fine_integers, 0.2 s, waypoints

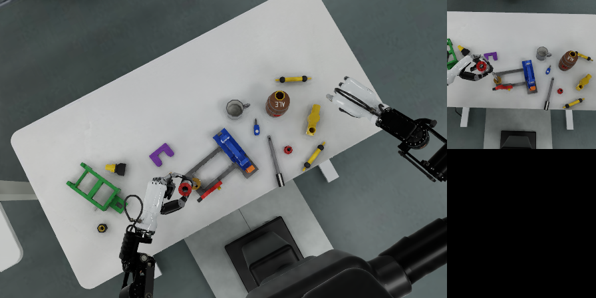R 408 -352 254, 4 37 -93, 93 32 17, 27, tips -67 133 179, -67 175 195, -65 125 143, -84 131 131, -103 137 120. L 418 133 205, -11 -99 -10, 96 -13 23, 35, tips 38 109 195, 41 177 210, 45 124 155, 66 127 146, 87 134 139. Camera 343 54 1395, 9 -5 -99, -48 -88 0
40807,-35154,25384,-16544,-23993,-4961,2676,-6691,13311,17922,-6709,17492,19518,-6529,12500,14256,-8389,13106,13066,-10258,13734,11961,41761,13329,20519,14699,10282,-10721,3511,3834,10935,19517,4120,17735,20975,4549,12418,15455,6628,12716,14562,8679,13393,13925

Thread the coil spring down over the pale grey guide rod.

40808,-35144,25402,-16554,-23983,-4969,2911,-6688,13332,17911,-6716,17447,19516,-6529,12500,14256,-8389,13106,13066,-10256,13734,11959,41459,12306,18871,13844,9953,-11184,0,3835,10934,19517,4120,17730,20976,4549,12418,15455,6628,12716,14562,8679,13393,13925
